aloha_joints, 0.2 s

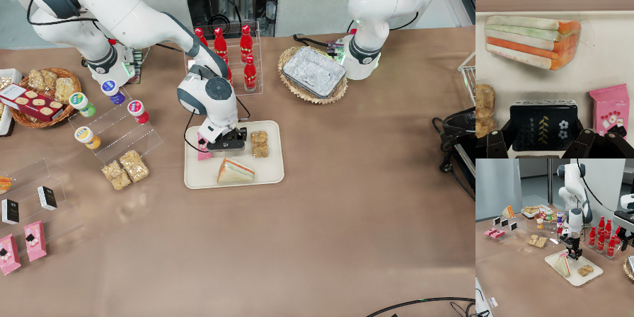R joints 43 30 9 -111 -7 141 57, 382 492 66, 0 0 -100, 1 -100 0, 70. Camera 842 548 1054, -37 -2 -93, 5 100 -4
[0.751, 0.523, 0.165, -1.936, -0.126, 2.466, 0.992, 0.79]

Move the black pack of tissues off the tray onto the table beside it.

[0.685, 0.404, 0.157, -2.083, -0.083, 2.496, 0.999, 0.34]
